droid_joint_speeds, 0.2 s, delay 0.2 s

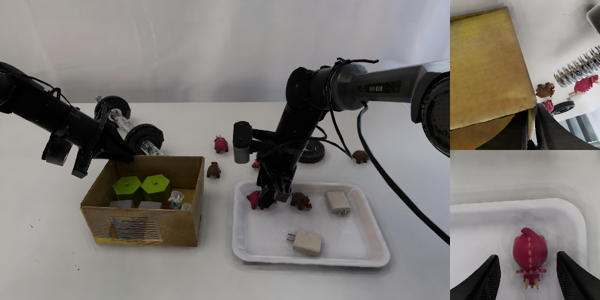R joints 20 129 -96 19 62 -75, 409 -86 44, 1 28 -96, 100 -6 0, 49. L joints -1 126 -93 -52 67 -55, 458 184 95, 17 -66 -73, 96 -5 27, 6. Camera -8 -16 457, 80 1 -60, 0 -100 -1

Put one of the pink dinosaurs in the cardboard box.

[0.01, 0.06, -0.01, 0.00, -0.03, 0.00, 0.50, 0.00, 0.00, 0.00, 0.00, 0.00, 0.00, 0.99]
